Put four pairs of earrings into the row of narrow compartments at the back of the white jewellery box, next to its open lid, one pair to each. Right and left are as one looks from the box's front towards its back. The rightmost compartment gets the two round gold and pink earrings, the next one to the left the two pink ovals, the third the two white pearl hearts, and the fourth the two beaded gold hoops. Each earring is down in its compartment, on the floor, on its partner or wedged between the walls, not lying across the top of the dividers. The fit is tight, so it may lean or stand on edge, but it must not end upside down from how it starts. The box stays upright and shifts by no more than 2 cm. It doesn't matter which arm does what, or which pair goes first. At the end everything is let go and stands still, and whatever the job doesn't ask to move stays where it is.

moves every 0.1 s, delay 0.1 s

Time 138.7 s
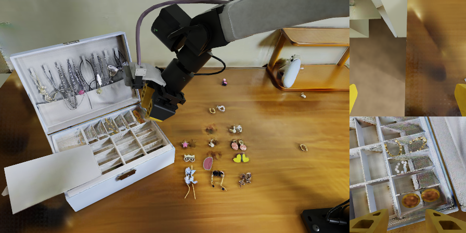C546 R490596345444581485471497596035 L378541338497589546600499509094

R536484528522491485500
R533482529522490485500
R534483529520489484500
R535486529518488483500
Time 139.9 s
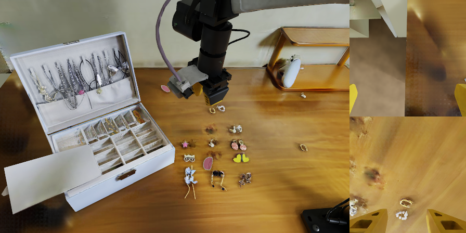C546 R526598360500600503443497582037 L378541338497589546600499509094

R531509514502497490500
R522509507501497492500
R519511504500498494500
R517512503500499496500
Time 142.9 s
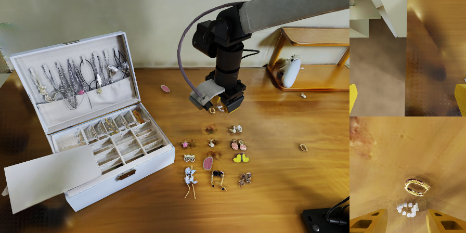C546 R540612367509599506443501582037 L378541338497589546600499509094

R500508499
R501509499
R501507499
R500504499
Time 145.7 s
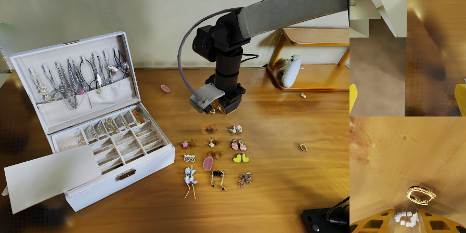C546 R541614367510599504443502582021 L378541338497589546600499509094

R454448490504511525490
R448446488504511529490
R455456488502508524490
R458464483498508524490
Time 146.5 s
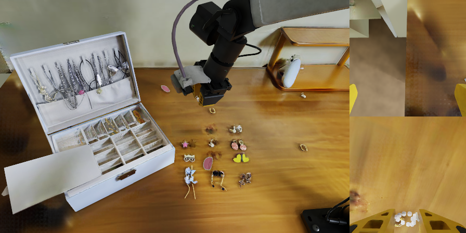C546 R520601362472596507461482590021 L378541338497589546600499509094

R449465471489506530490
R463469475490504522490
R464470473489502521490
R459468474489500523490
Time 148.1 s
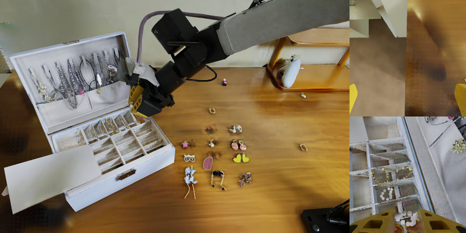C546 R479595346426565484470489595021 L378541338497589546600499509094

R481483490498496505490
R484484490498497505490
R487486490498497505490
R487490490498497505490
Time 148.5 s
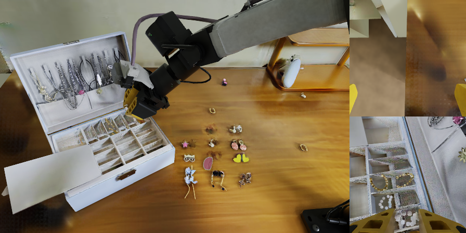C546 R477596345426565483468489594021 L378541338497589546600499509094

R488493489498497504490
R490492488497497503490
R491490488497498503490
R492489489497498503490
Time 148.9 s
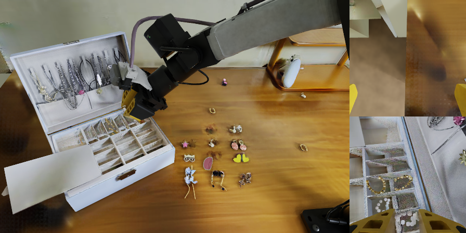C546 R476597345425564483468488594021 L378541338497589546600499509094

R492489489497498503490
R493489489497498503490
R493489489497498503490
R494490490498498503490
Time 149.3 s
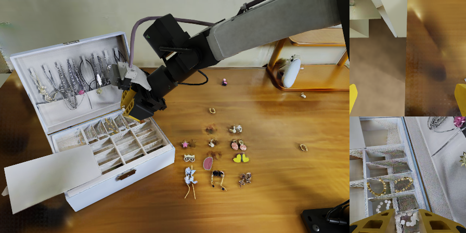C546 R475596345425563482468489594021 L378541338497589546600499509094

R496491494498498502490
R498492498
R499493500
R499493501
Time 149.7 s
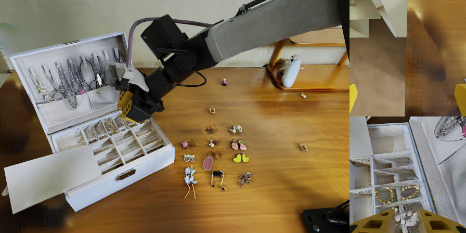C546 R474595342424562479467490594021 L378541338497589546600499509094

R499493502
R498493502
R498494502
R500496502
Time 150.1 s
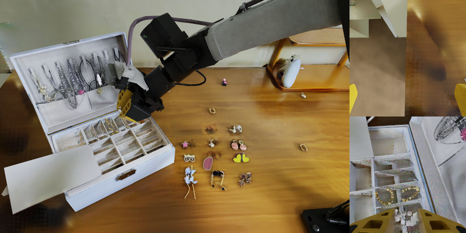C546 R474595342424562479466491594021 L378541338497589546600499509094

R500498501
R500498501
R500498501
R500498501
R500498501
R500498501
R500498501
R500498501
R500498501
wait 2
R497502501
R494505501
R494505500
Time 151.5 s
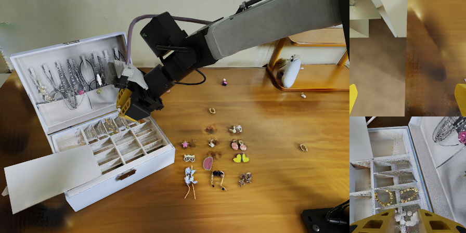C546 R473594343424561479467490594021 L378541338497589546600499509094

R496511500
R497516499
R498519498
R499523497
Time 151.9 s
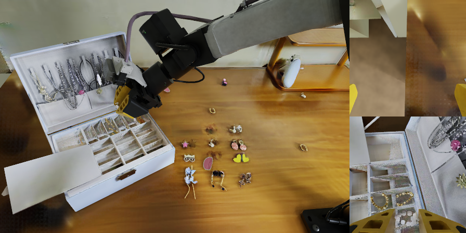C546 R472592344422560480467488594021 L378541338497589546600499509094

R500527496498500497490
R502529495498500496490
R503531494497500495490
R504532493496500494490
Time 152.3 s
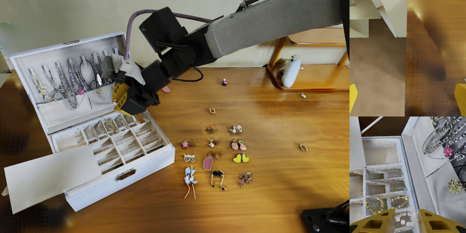C546 R471591344421558482467485593021 L378541338497589546600499509094

R505532493496500494490
R505533493496500494490
R505533493496500494490
R504529494496500494490
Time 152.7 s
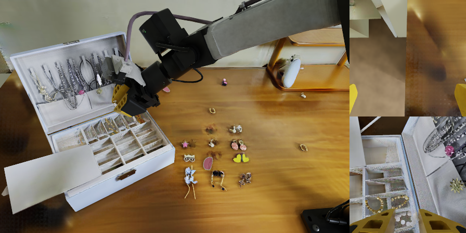C546 R471593344421559481467486593021 L378541338497589546600499509094

R503518496498501496490
R501506499
hold
R500498501
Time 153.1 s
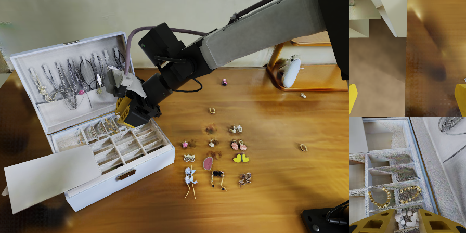C546 R472600342424561479466490594021 L378541338497589546600499509094

R500498501
R500498501
R500498500
R500498500
R500498500
R500497500
R499497500
R499497500
R499497500
R499497500
R499497500
R499498500
R500497501
R500498501
R500498501
R500498501500500501514
R500498501500500501508
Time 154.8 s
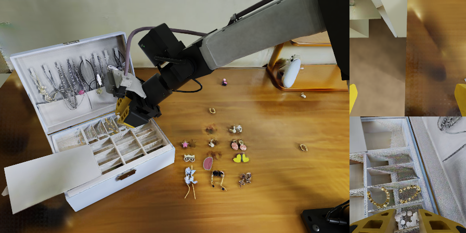C546 R472600343424562480467490594021 L378541338497589546600499509094

R500498501500500501506
R500498501
R500498500
hold
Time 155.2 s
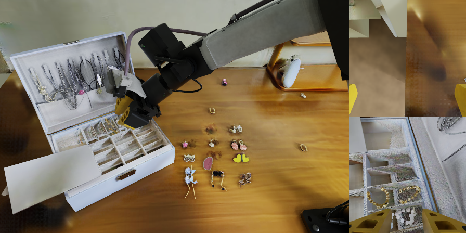C546 R472600343424562480467489594029 L378541338497589546600499509094

hold
R501491500
R501483500
R507476500497504497500
R512470502495508496500
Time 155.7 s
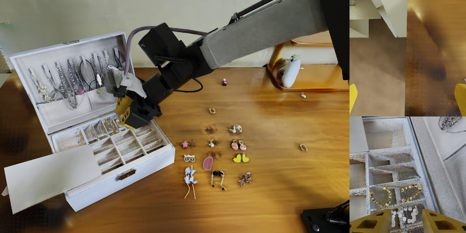C546 R473599342425563479467492594029 L378541338497589546600499509094

R514469504493513494500
R516475504490517492500
R518485503488519489500
R519493502487521488500
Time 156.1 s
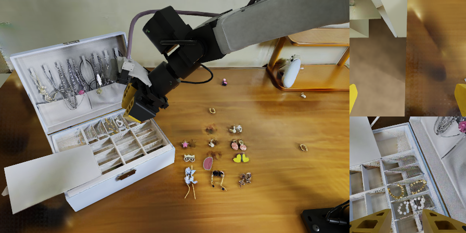C546 R478591340428566481477503597029 L378541338497589546600499509094

R520497501487521487500
R521500500487522486500
R522502500487523486500
R521503499488523486500
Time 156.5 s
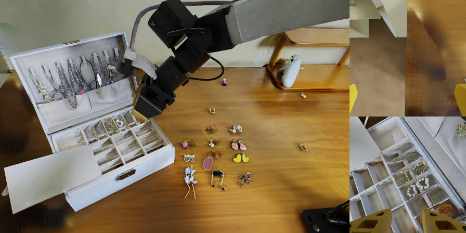C546 R484589339433573485498518598029 L378541338497589546600499509094

R520503498488523486500
R519503496488523486500
R518503495489523486504
R518503494490523486500
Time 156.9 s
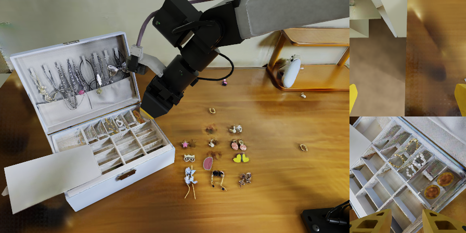C546 R490589338441580489523530593029 L378541338497589546600499509094

R518504495491523486500
R519504496491523486500
R519504496492524486500
R518503496493524486500
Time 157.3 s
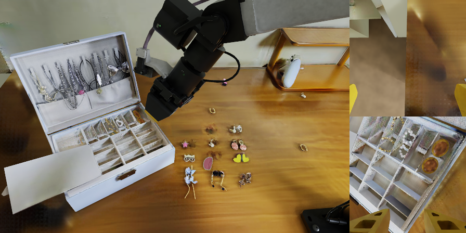C546 R496591336451586491547535581032 L378541338497589546600499509094

R517502496494525486500
R517502497495525486500
R517501498496525487500
R516499499498526488500
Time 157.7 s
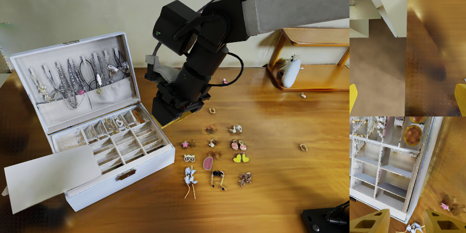C546 R502593333463592492569533564032 L378541338497589546600499509094

R516498499499526488500
R518500498500526488500
R519502498501526487500
R520503497501526487500
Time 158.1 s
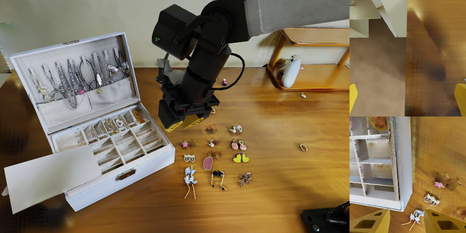C546 R507593331473596496586526544032 L378541338497589546600499509094

R523505496502527486500
R525507496503527486500
R527509495504527486500
R529510495505527486500
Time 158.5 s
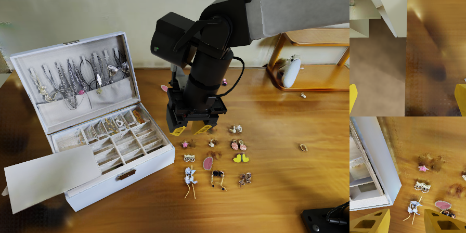C546 R512595328485599500597515520032 L378541338497589546600499509094

R531512494506525487500
R530512494507522489500
R526510496507517491500
R521511498506511493500
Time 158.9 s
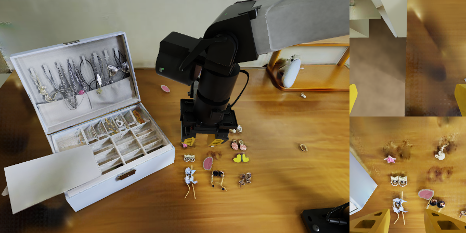C546 R520599324496600504600504498032 L378541338497589546600499509094

R517511500505506495500
R514511500504503497500
R511509500504501497500
R508505501504500498500
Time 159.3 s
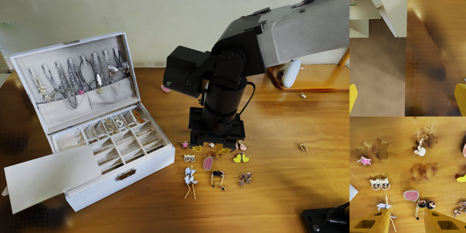C546 R525602323500600506600500490032 L378541338497589546600499509094

R505505502504499498500
R503506503504499498500
R503508502503499497500
R504510502503499497500
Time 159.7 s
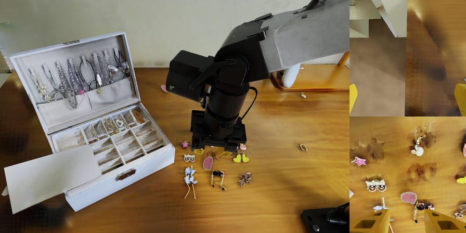C546 R525604322499600507599501490032 L378541338497589546600499509094

R504509502503499496500
R505508501503499496500
R505506502503499496500
R505506502503500496500
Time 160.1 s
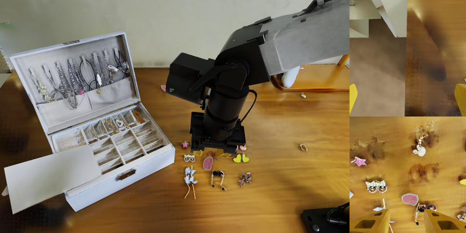C546 R525605322499600507599502490032 L378541338497589546600499509094

R505505503503500496500
R505505503503499496500
R504505502502499496500
R503504501501499497500
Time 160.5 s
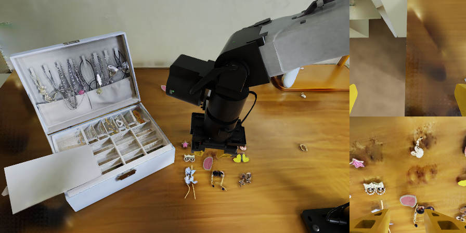C546 R526605323500600509599501490032 L378541338497589546600499509094

R502504501
R502504500
R501503500
hold
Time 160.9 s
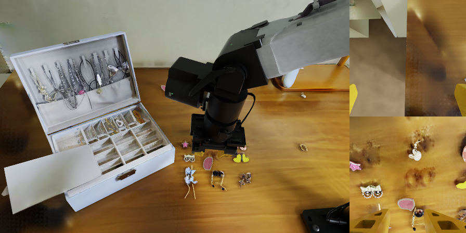C546 R526606323502599510600499490032 L378541338497589546600499509094

hold
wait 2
R499505499
R498511499
R498510499
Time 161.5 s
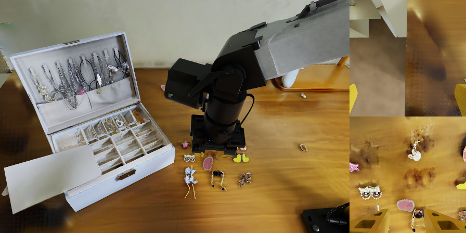C546 R526607323502600510600499490032 L378541338497589546600499509094

R499511498
R498510498
R498510498
R499507498
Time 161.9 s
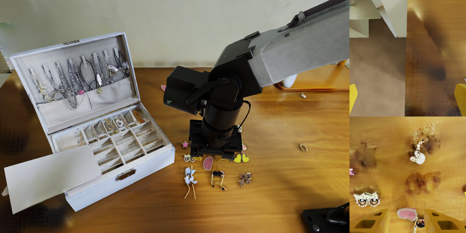C546 R526611323502600510600498490032 L378541338497589546600499509094

R499506499
R498507499
R499509499
R499510499
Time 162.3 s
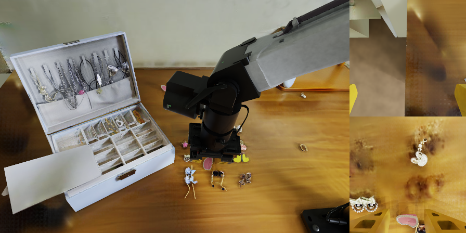C546 R526613323502600510600498491032 L378541338497589546600499509094

R499506498
R499503499
R499502499
R499502499
